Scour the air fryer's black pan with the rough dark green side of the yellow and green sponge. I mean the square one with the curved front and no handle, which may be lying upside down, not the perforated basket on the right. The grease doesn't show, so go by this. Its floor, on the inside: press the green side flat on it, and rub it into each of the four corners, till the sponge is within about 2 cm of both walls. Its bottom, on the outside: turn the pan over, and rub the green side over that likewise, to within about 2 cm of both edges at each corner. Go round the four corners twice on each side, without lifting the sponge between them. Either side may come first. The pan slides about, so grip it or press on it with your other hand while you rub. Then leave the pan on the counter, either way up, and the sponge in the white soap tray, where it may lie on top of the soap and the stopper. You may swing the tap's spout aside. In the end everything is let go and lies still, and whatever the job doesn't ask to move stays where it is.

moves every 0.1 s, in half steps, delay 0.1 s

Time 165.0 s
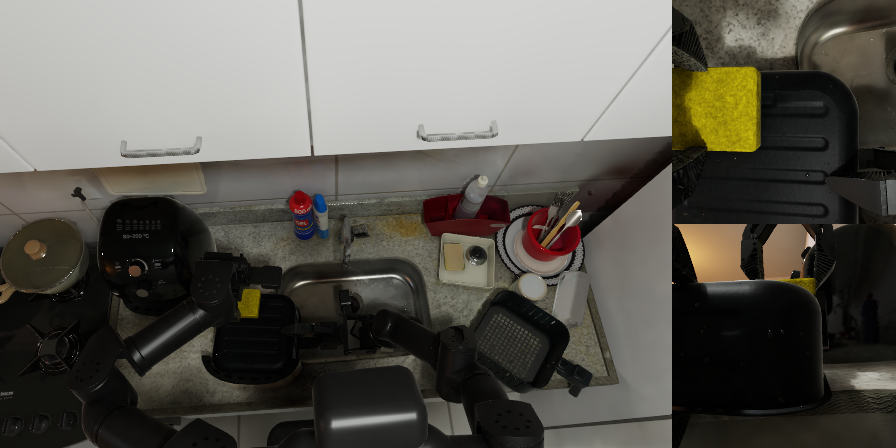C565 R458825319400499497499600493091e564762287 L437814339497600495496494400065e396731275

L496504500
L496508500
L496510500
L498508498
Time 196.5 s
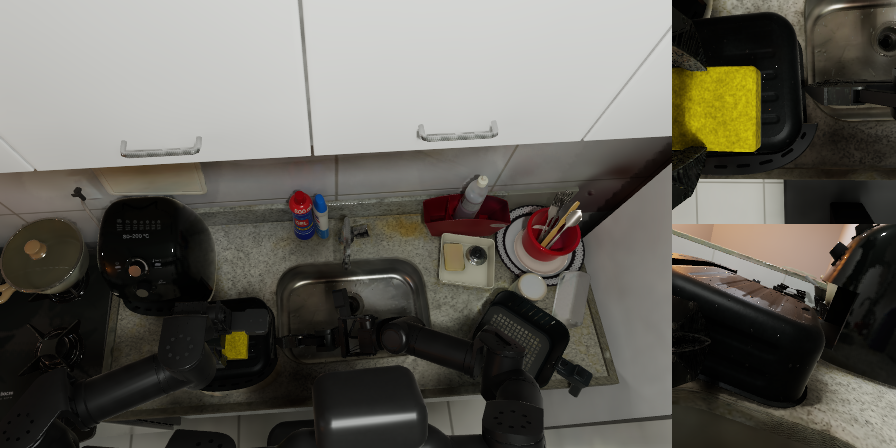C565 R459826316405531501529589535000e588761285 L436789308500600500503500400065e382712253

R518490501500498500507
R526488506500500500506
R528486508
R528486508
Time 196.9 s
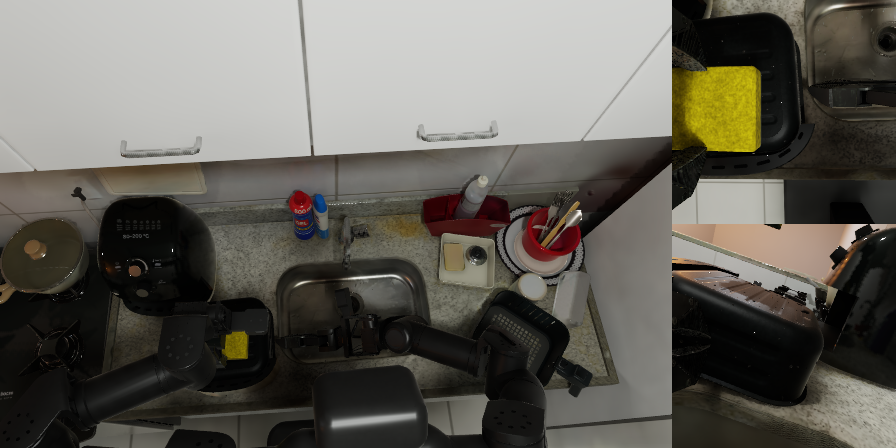C565 R461824316405531501529589535006e590760285 L436789308500600500503500400065e382712253

R526488508
R524486507502498498511
R526486504504498498511
R528484506506498498508
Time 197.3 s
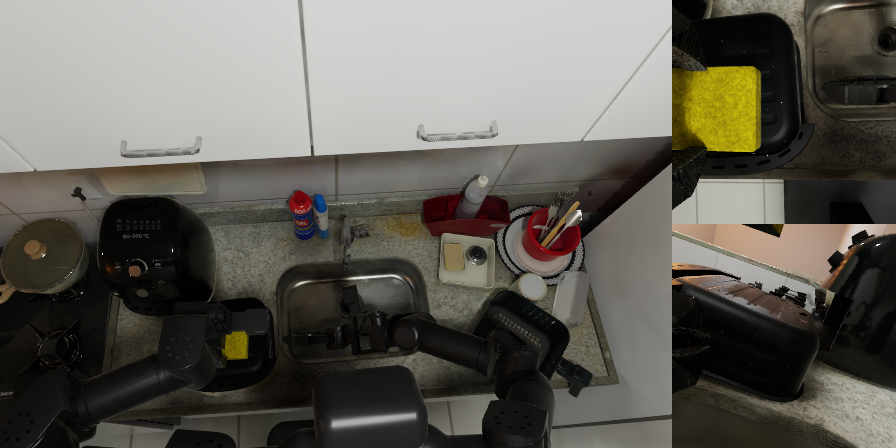C565 R466821317405531500529589536010e595758285 L436789308500600500503500400065e382712253

R530486506506498496500
R528486508506498496500
R524488505506498498500
R522490501506496496512 L512502501
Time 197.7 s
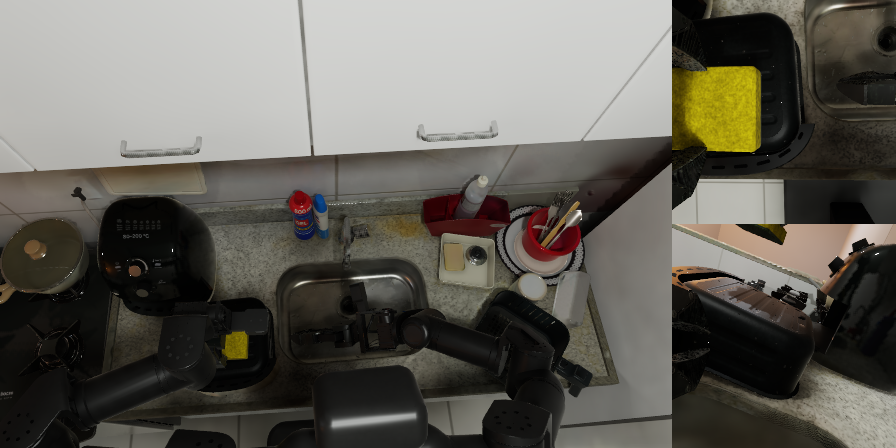C565 R472819318406533500530587540015e600755285 L436789308500600500503500400065e382713254

R522490501506496496512 L524504501500502496490
R522490501508496495510 L534508500498504494490
R522492499508496495500 L532506502500502494490
R520490499508496496500 L532508500
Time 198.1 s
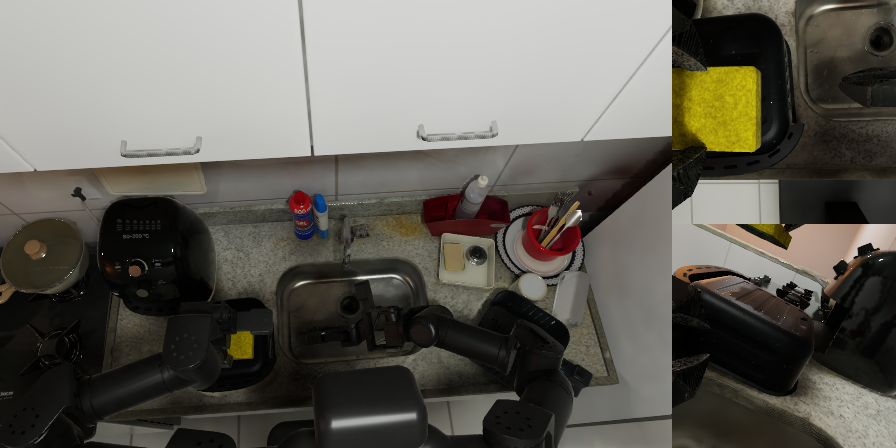C565 R476817318407536500532584545026e604753285 L440790308502600500503500400065e382714256

R522492499508498496500 L532506500500502496490
R522492499508498495500 L534508498498502494490
R518494499506496496500 L528506500
R518492499508496496512 L528506502500502496490
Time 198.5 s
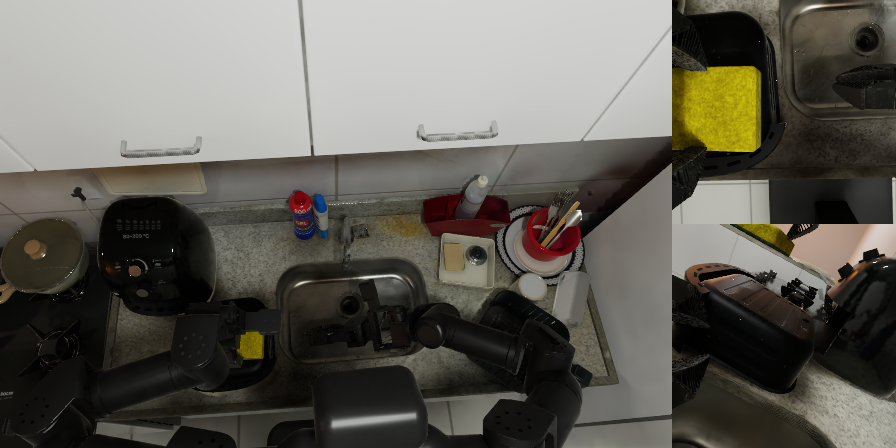C565 R480815318408538500533580550027e608750284 L445791308505600500502500400065e384717260

R520494499508496495512 L530506500
R522492499508496495509 L532508500500502496490
R522492499508496495500 L534506498498504494490e513526515
R522492497508496495500 L532506500498502494490e513528513
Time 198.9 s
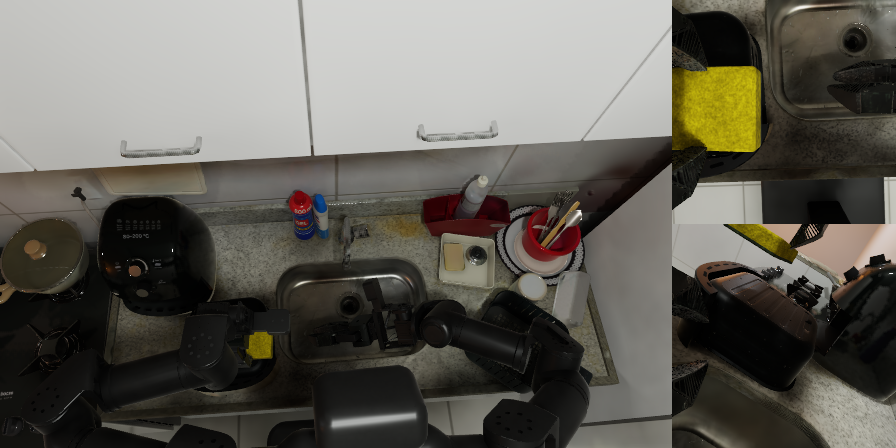C565 R484814318409541500534576555037e611748284 L451792309508600500501500400065e386720263

R522492497508496495500 L532510498
R522492499508496495500 L532508500500502496490
R520494499508496496500 L528506500
R520494499508496496512 L528506502500502494490
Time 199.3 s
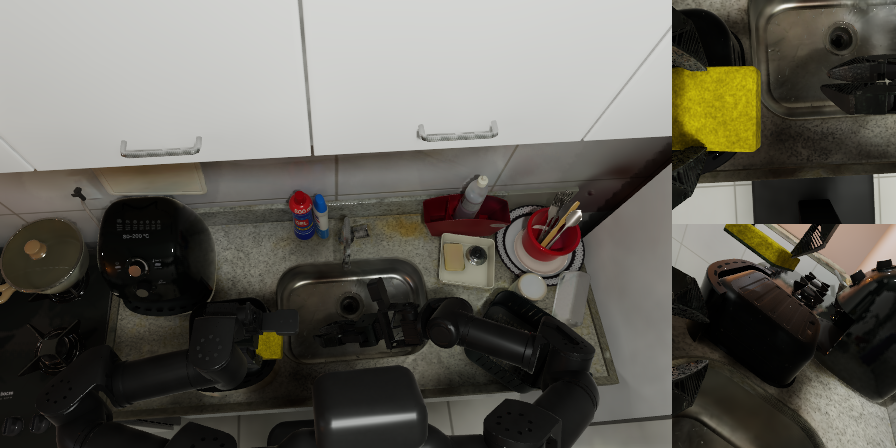C565 R488812318410544501535571561037e614745284 L457794309510599500500500400065e389725266

R520492497508496495512 L532506500
R520490499508496495510 L532508500498502496490
R522492499508496495500 L532508500498502496490
R522494499508496495500 L530506502500500496490
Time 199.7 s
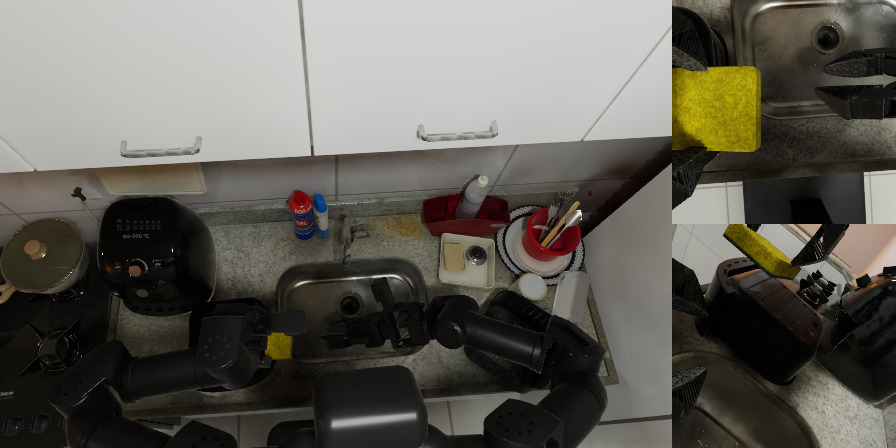C565 R492811318412547501536566566048e617742283 L462795309514599500499500400065e391728269

R522492497508496495500 L532508500500502494490
R522492497510496495500 L532508500
R520494499508498496500 L526508500
R520494499506498496509 L526510500500502498490e517524509
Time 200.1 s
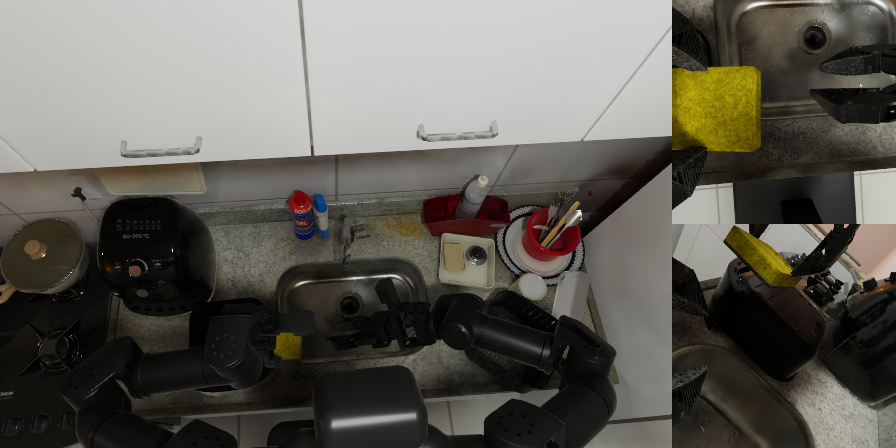C565 R496809318413550502536561571049e621739282 L468796309516599500499500400065e394731272

R522494499508496495509 L526512500e518528505
R524492499508494495507 L529518490496502496490
R524492499508496495500 L529518490
R524492499508496495500 L528516496
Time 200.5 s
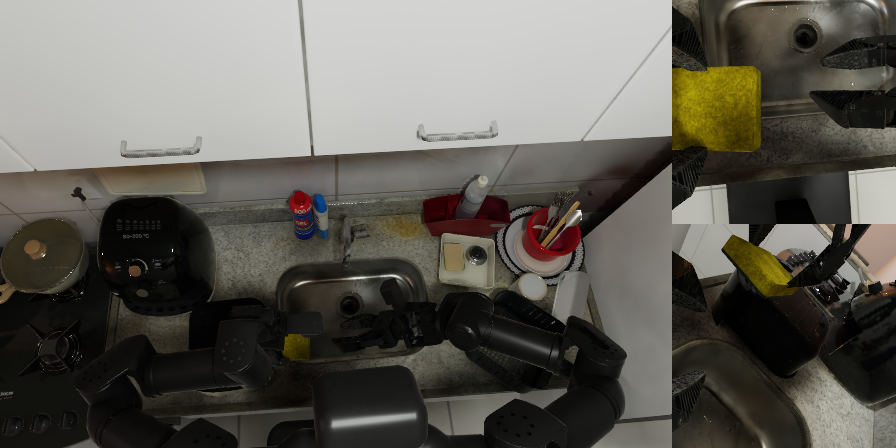C565 R500808318415552503536555575057e624736281 L473798309518598500498500400065e397736274

R524492499508496493500 L528516496500502498490
R524492499508496493500 L528514498
R514494501506496496500 L518510497
R516496501506496496509 L516514495
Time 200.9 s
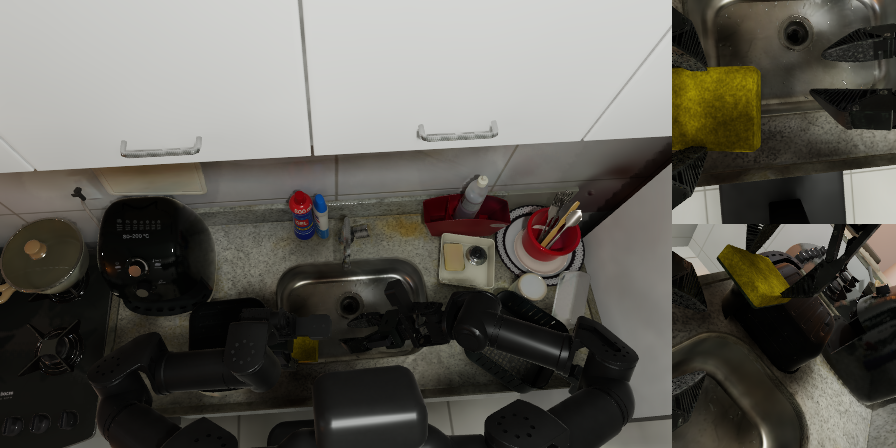C565 R504806318417555504536549579057e626732280 L478801308519598499498500400065e401739276

R520494499506496494509 L518518497
R524492499506494494507 L523522491
R524492501506494494500 L521524489500502500490
R524494503506494492500 L521524489
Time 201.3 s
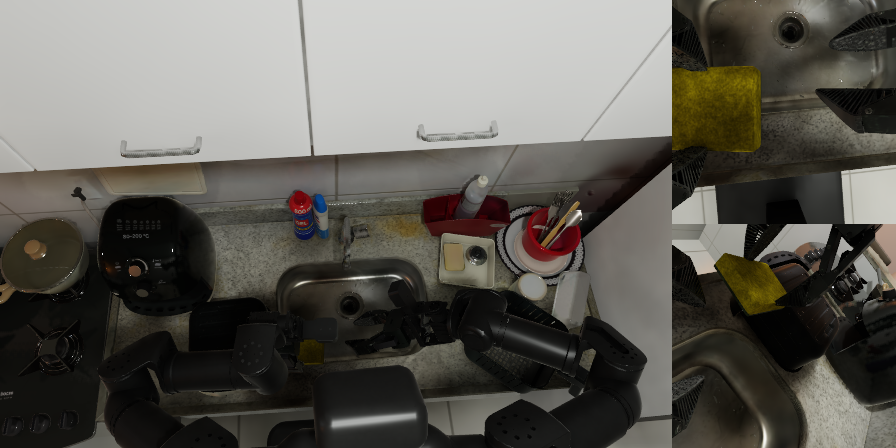C565 R508805317418558503535545582065e628730279 L481804307519598500497500400065e404741277

R524492501508494493500 L521524487498502502490
R524490503508494495500 L523524489
R520492501504496494500 L517520489
R520494503504496494509 L515522487
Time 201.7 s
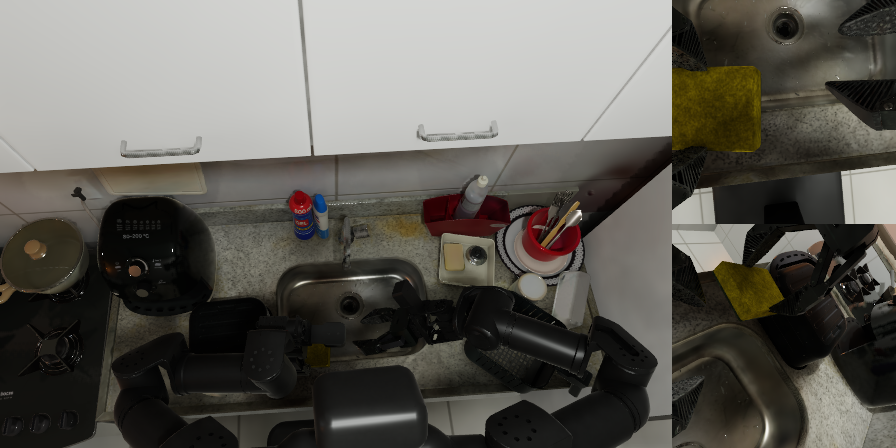C565 R513804317421561503534539586065e630726278 L485808306519598500497501400065e407745278

R520492503506496494509 L517524489500502502490
R524494503506494492508 L519526485
R524492501506494492500 L519528483498502504490
R524490505506494494500 L519528485
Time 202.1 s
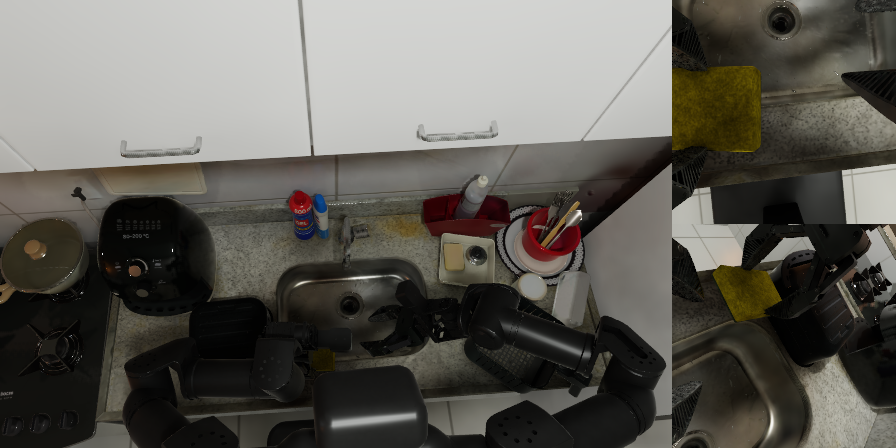C565 R517803317424565503532535588073e632724277 L488812305517598501496501400065e411750277

R526492504506494494500 L521530485
R526494504506494492500 L519526487
R520494501506496494500 L515520491498500502490
R520492503506496494508 L513522491498498504490
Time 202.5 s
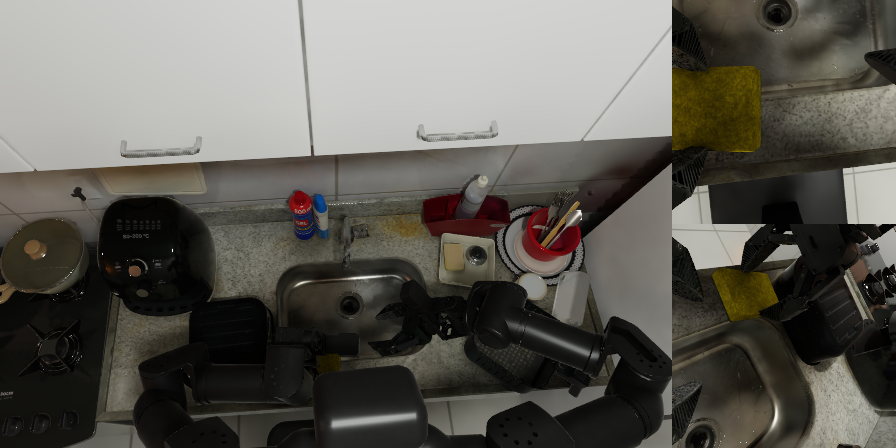C565 R521801318426568502530529591074e633721275 L491817302516599500496500400065e415754276

R524492503506494492508 L513528489
R526490504506494492507 L513532483498498504490
R526490504506494492500 L513530487
R528492504506494492500 L515530487498498504490
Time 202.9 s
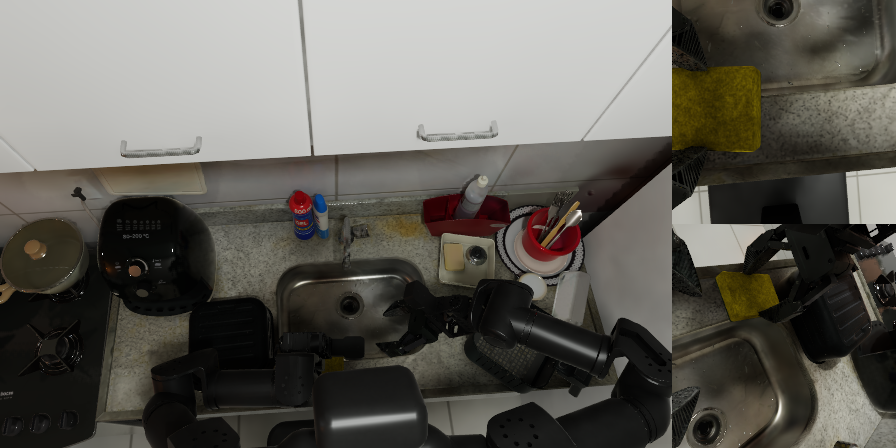C565 R526800318430571502528524593081e635718274 L493822301514599500498500400065e420759274

R526492504508494493500 L513528489500496504490
R526492504506494492500 L513528489
R526492502506494492509 L509528487498498504490
R530490506508492493509 L506524492
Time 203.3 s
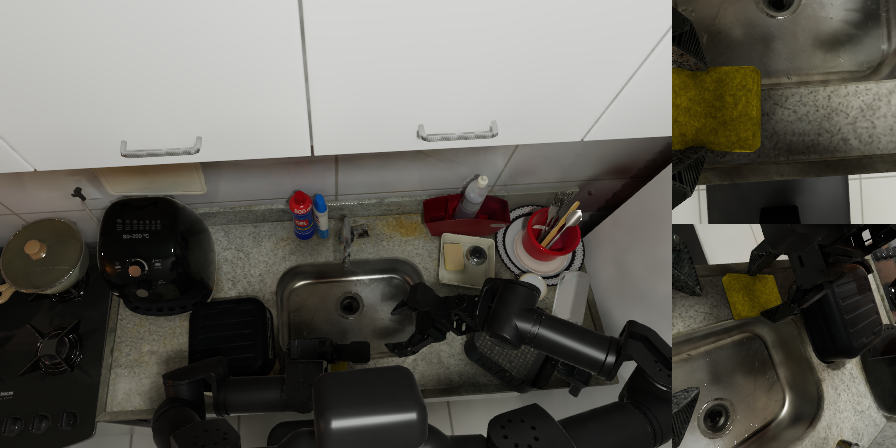C565 R531799318433574503524518595082e636715272 L495827300511599500500500400065e424763271

R530490502509492491508 L506522492500498504490
R530492504507494490500 L506522492
R526490504506494492500 L506520492498498502490
R526492506506494492500 L504518494498498502490
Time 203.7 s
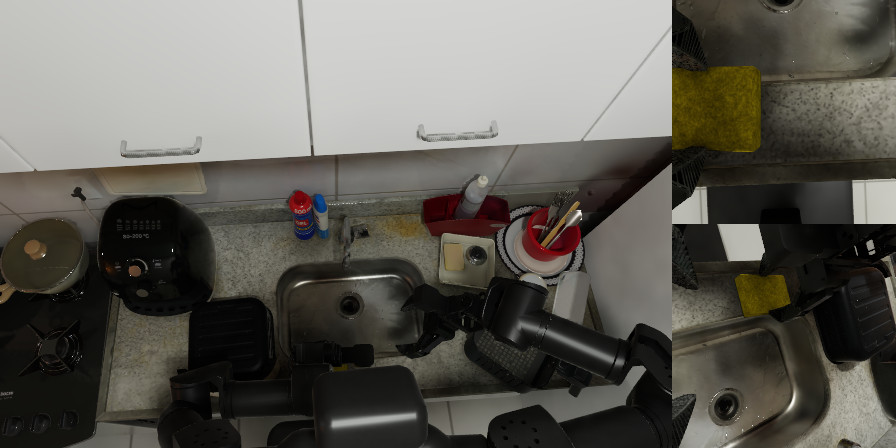C565 R536797318438578503520512597091e638712270 L496832298509600501502500400065e427765269

R522492503506496494500 L506516498500498502490
R518494503504496494500 L504512498
R518494501504496496500 L502508496
R516494503504496496500 L502508498
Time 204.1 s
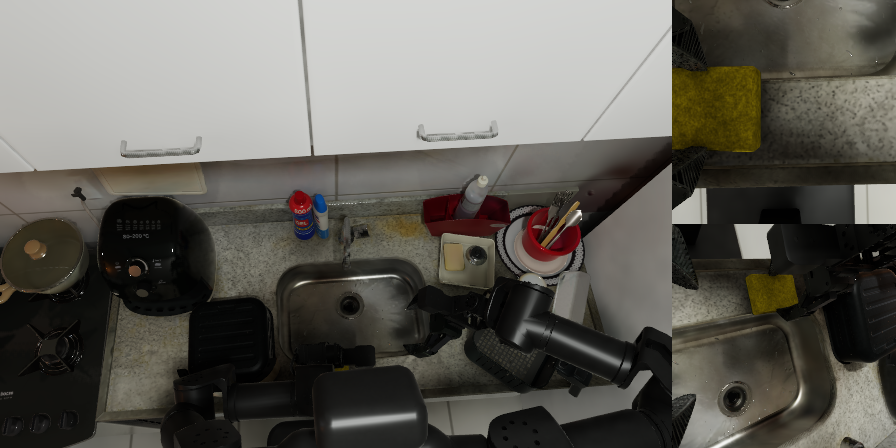C565 R541796319441580504517508598091e639710268 L496834298508600500503500400065e428766268

R516494501504498496500 L502508498500500502490e511512485
R514496501504498496500 L502506500e511512483
R514496503502498496500 L504508496
R510496503502496496500 L502506498
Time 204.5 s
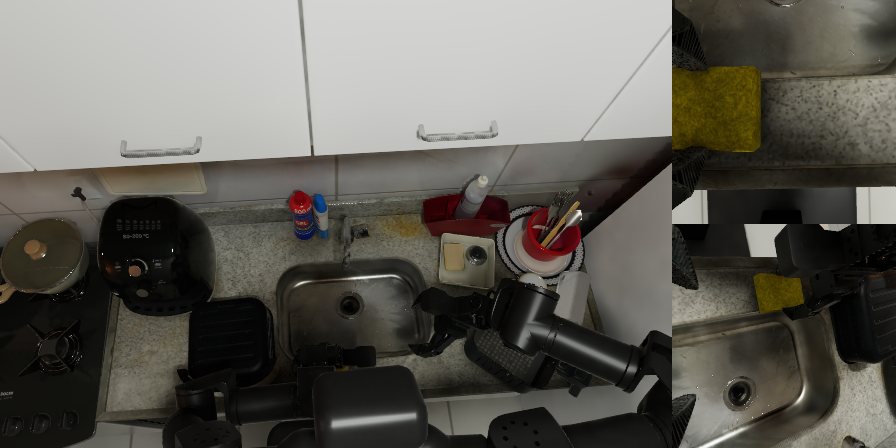C565 R543795319442582505515505599091e639709266 L496836298507600501503500400065e429768266

R510496503 L504504498
R510496501502498496500 L504504498
R510496503 L502504500
R510496503504498498500 L502504500e509510483
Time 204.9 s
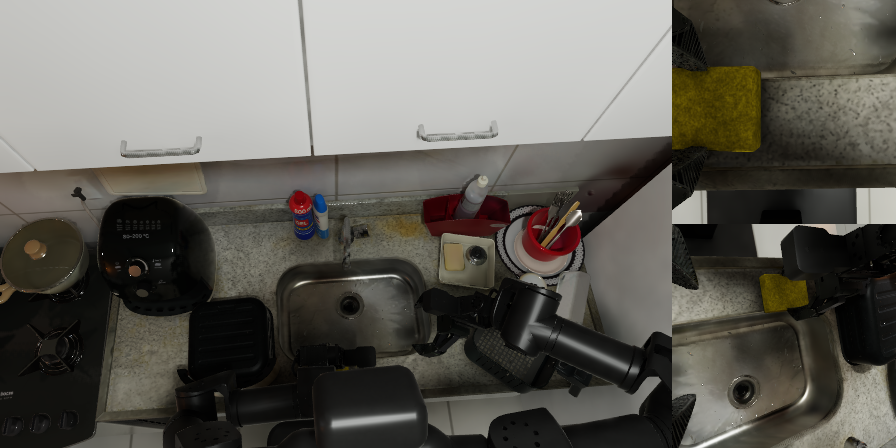C565 R545795319444583505514503599091e640708265 L496836298507600501503500400065e429768265

R510498503504498496500 L502504500e509512481
R510498499 L502506494
R508498498502498498500 L502504496498500502490
R510496503502496498500 L504504500
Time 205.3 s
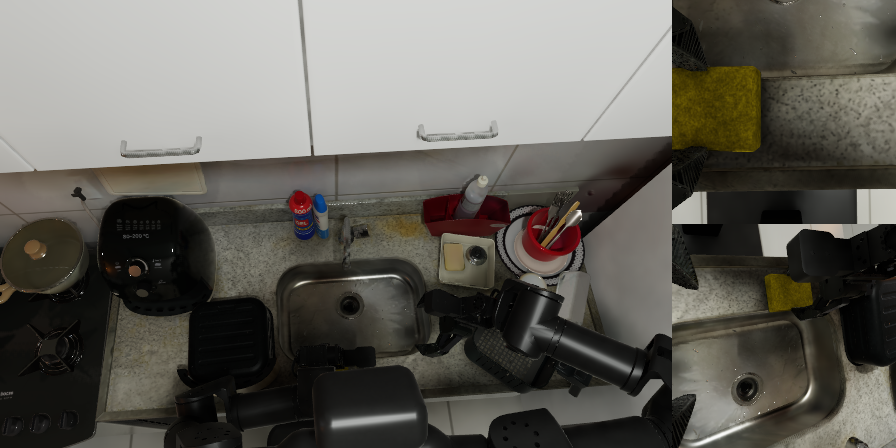C565 R547794319446584506512501599091e640707264 L496837298507600500503500400065e430769262

R510496501502496496500 L504504500e511510485
R508498502 L502502500e507510478
R504498500 L502504496498500500526
L502502496498500500526
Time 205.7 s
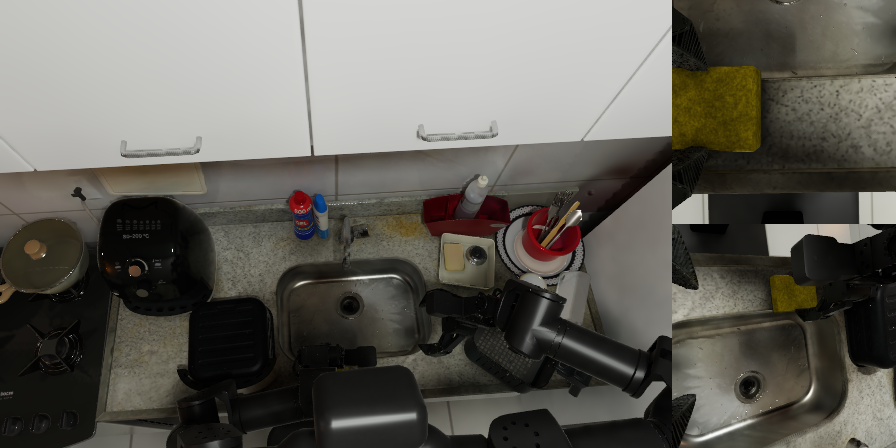C565 R548794319447584506510499599091e640707263 L496837298506600500503500400066e431770260

L504502498500500500521
L504500498500500500509
hold
hold
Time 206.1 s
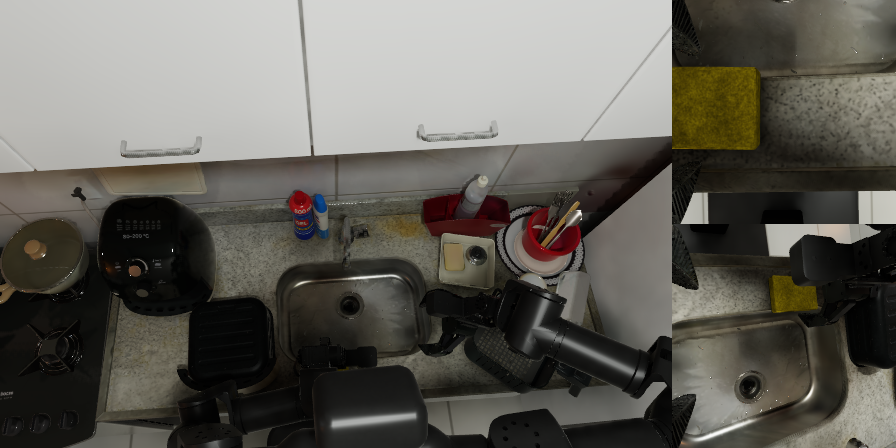C565 R549794319447585506510499599091e640706263 L497838298506600500503500400090e431771260

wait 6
L498488502500502498500
L496478504500504496500
L494470506500504496500
L494470506500504496500
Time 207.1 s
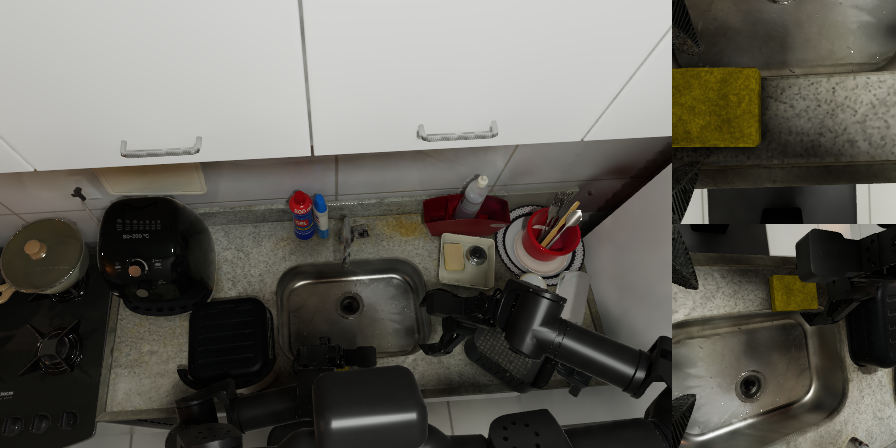C565 R549794319447585506510499599091e640706263 L496835298508600499502499400090e430770260

L494470508502504496500e485496491
L492470504500504496500e485498489
L494472500498502494500
L494478502
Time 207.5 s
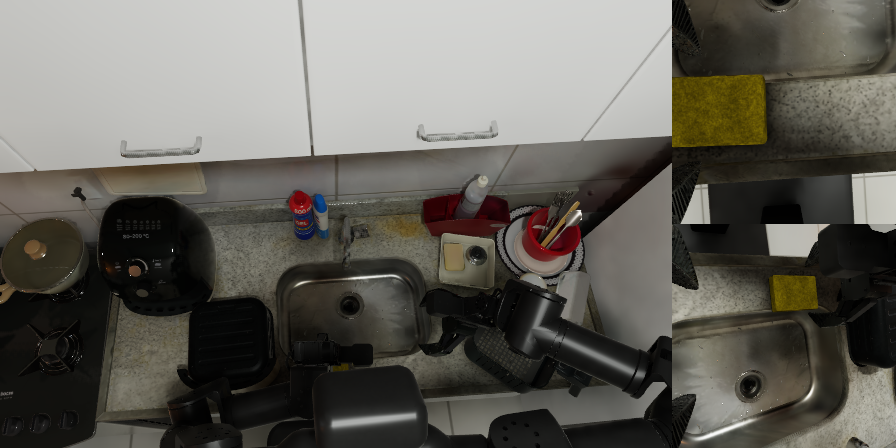C565 R549794319447585506510499599091e640706263 L496829299511599500499500400090e427769260

L490478503500502498500
L486476505502502498500
L483472509502502496500e475484511
L486474505
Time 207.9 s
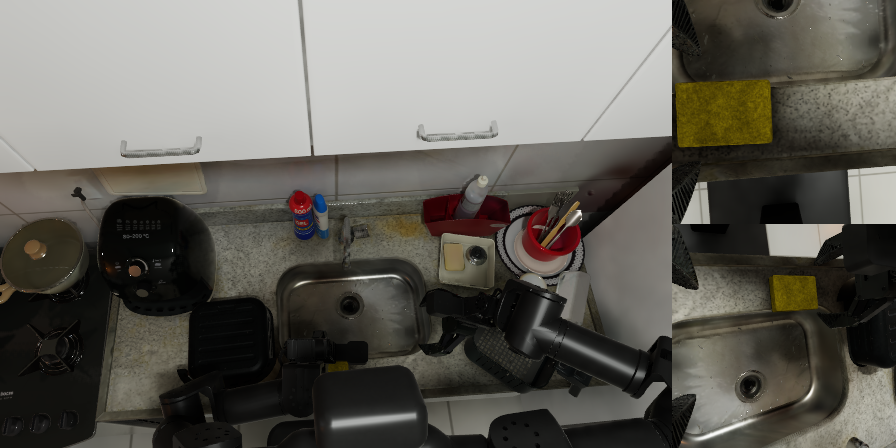C565 R549794319447585506510499599091e640706263 L494824299513599499498500400090e423766263

L483472511502502498500
L483472509500502498500
L484474507500502496500
L490482507
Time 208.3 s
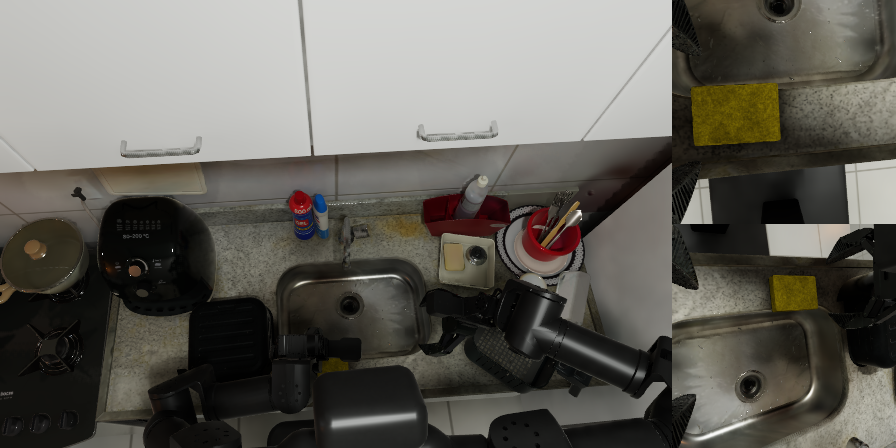C565 R549794319447585506510499599091e640706263 L491819300515599499497499400090e419763266

L488482507
L482480505
L477476511500500498500
L479476511
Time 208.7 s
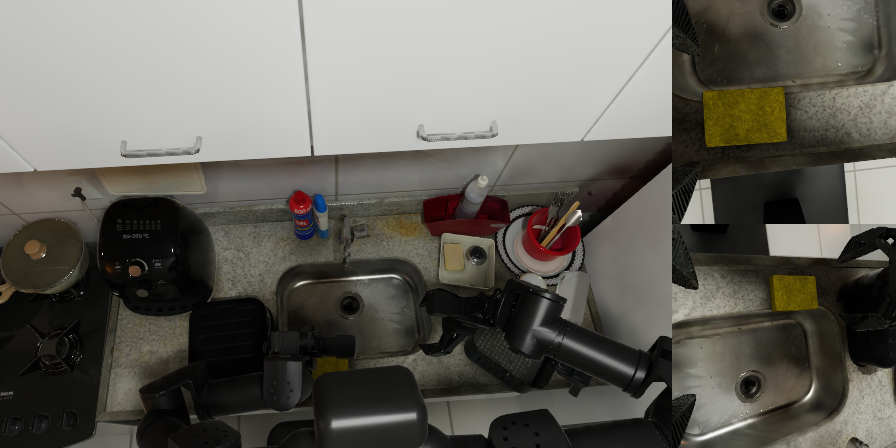C565 R549794319447585506510499599091e640706263 L488816301516599499496499400090e415760266

L479476511
L479478509500500498500
L477476511
L481480509e473474508
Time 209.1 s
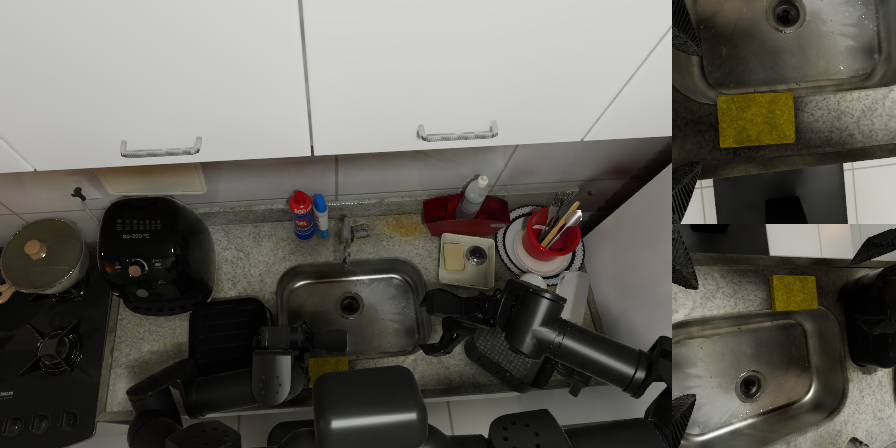C565 R549794319447585506510499599091e640707263 L485811303518598499497499400090e411757267

R490502497 L482482505500500498500e473470510
R480506493500498496500 L479478511
R471506488 L477476513502498498500
R467504488500496496500 L479476509
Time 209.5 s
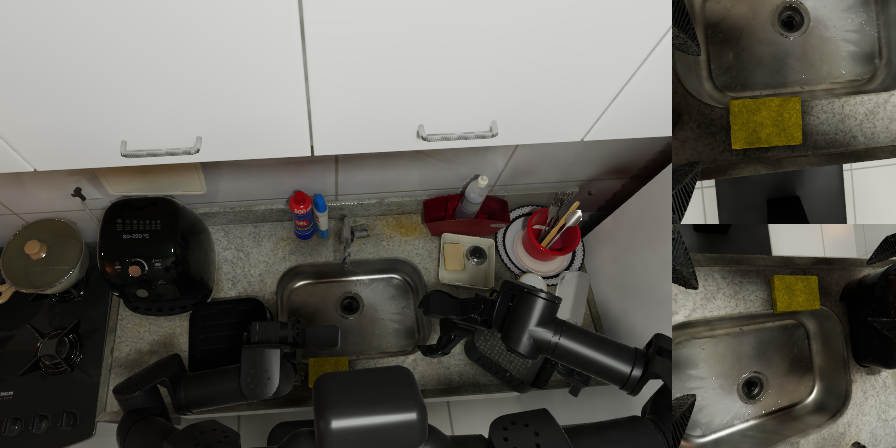C565 R547795318449586506511499599091e640708265 L481807304519598499497499400090e406752268

R471504490 L478478507502498498500e472472498
R469502490500496496500 L480478507e472470500
R471506490 L477474513502500498500
R472502492500498498500 L481480509
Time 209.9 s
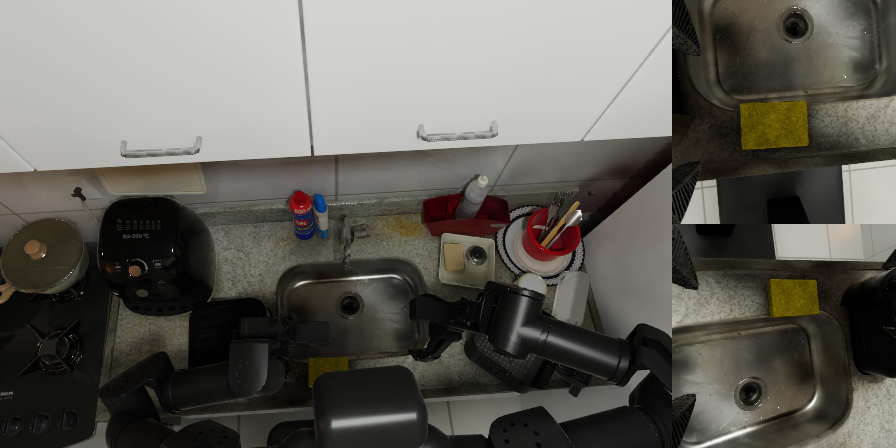C565 R542796316452587505509499600091e638711271 L477803305520598499498499400090e402748267

R475504490500498496500 L480484507
R471504490500496496500 L478484503500498498500e475474488
R467504488500496496500 L474482502500496498500e471472486
R469504490500496496500 L471480508502496498500
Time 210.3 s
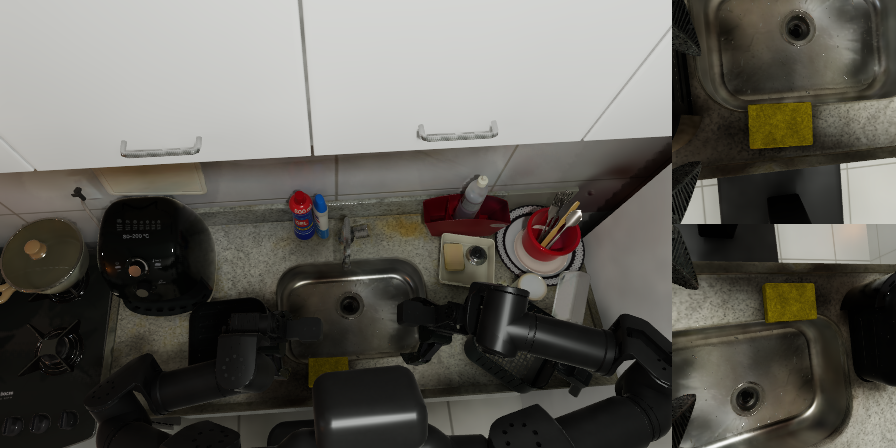C565 R538797314455589504508499600091e634714276 L473800306522598499498499400090e398745265

R467504490500496496500 L474482506502496498500
R469504490500498496500 L472484502
R467504490500496496500 L474482500500498498500
R476504495 L482488501
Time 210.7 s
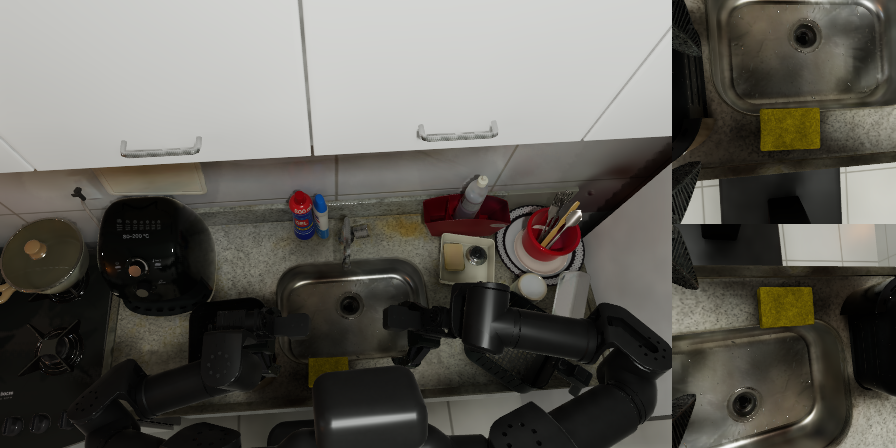C565 R533798312458591504507499600091e630718283 L468796307523597500501499400090e394741261

R476504495500498498500 L480492501502496498500e481478483
R478506493 L476492497502494498500e477476477
R471508490500498496500 L468488500502494500500
R473510488498498496500 L470490496500494498500
